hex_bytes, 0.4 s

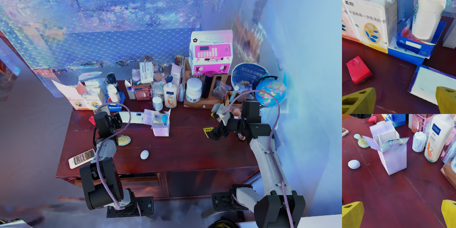R 161 737 396, -75 52 41, 49 1 87, 79. L -325 851 489, -26 52 81, 94 -6 34, 62. Camera 974, -1 86 51, 100 1 0

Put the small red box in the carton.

80080080080080080026D7DF686993A2F7DB70557D
